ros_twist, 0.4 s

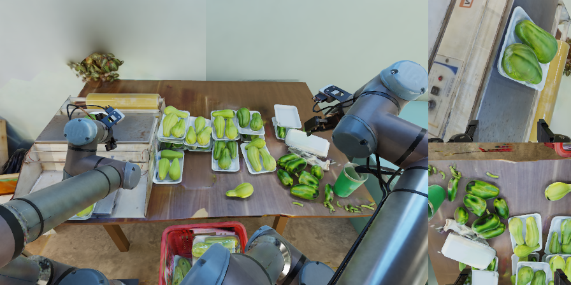R 372 -370 420, 47 0 -88, 3 100 2, 88. L 559 376 249, 72 11 -69, 64 27 72, 66. Camera -128 -4 898, 69 -4 -72, -3 -100 3

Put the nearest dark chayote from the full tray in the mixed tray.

right_twist: {linear: {x: 0.000, y: 0.000, z: 0.000}, angular: {x: 0.00, y: 0.00, z: 0.00}}
right_gripper: {position: 0.088}
left_twist: {linear: {x: 0.039, y: -0.296, z: -0.003}, angular: {x: -0.37, y: 0.41, z: 0.77}}
left_gripper: {position: 0.078}
